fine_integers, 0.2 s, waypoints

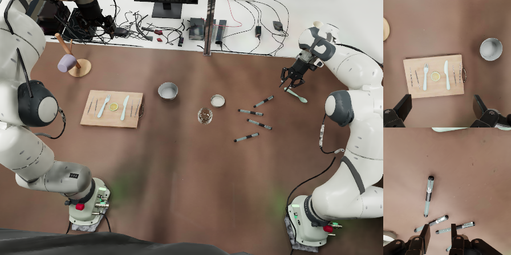R 628 -436 143, -38 35 -86, -67 -75 -1, 33. L 586 464 459, -2 -2 -100, -7 -100 2, 87. Camera -146 23 1168, 43 3 -90, 8 -100 1
62750,-43560,14336,-26668,10156,7332,3287,58646,46408,45934,31219,-1023,-339,8740

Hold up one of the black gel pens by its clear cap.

63624,-42360,11324,-25808,10842,7804,3196,58646,46408,45934,31219,-1024,-339,8740
